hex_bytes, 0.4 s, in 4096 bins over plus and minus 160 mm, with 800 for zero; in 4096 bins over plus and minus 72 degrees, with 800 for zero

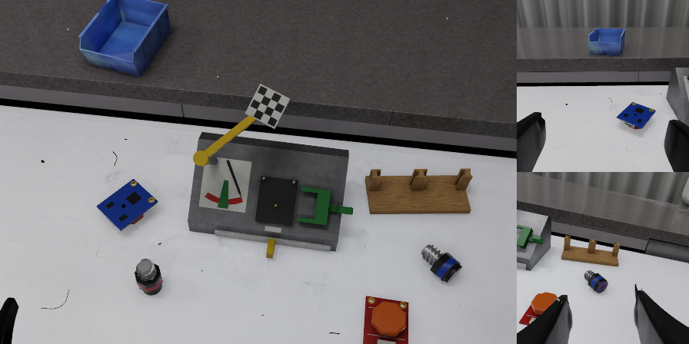R 247 578 124, 5 16 99, 98 -20 -1, 41. L -307 567 232, 16 11 98, 98 6 -16, 80. Camera 758, 0 81 58, 100 0 0

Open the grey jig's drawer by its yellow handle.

8837D485A85779F6F7A8891480FA517BC7A18D4323
